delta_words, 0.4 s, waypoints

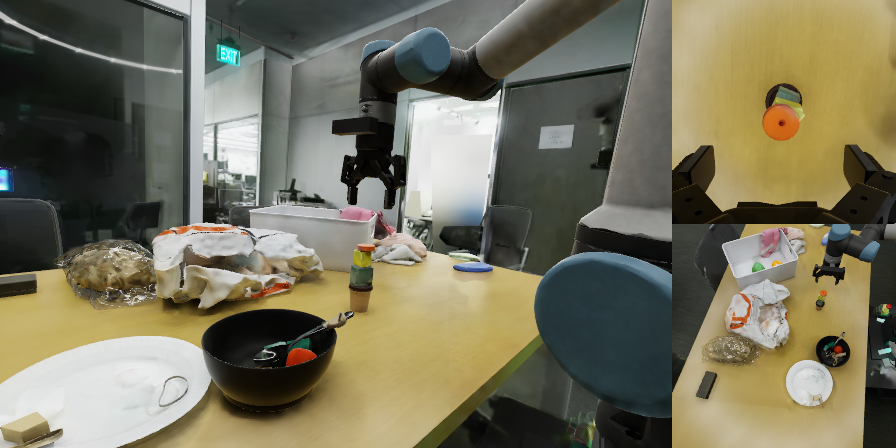R 72 44 670, 0 100 0, -73 0 69, 85. Camera 271, 1 13 99, 100 -7 0

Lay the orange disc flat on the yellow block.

R up 18 tipaway 0 open 1
